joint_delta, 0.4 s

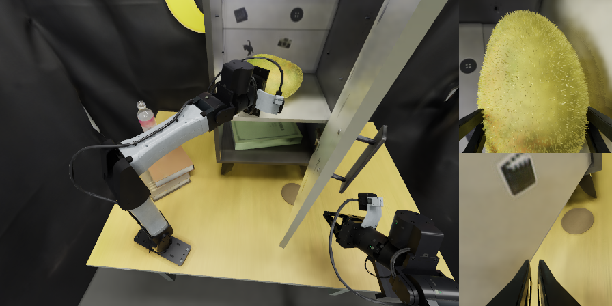R joints 20 43 42 -33 -28 16, 212 -147 234, 52 70 -48, 50 -71 -49, 10. L joints -24 90 93 -18 -14 86, 462 147 402, 96 -17 -24, -23 3 -97, 94. Camera -111 1 781, 58 26 -77, 41 -91 0

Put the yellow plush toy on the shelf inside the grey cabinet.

R523494543512462314499 L496501498514473500505
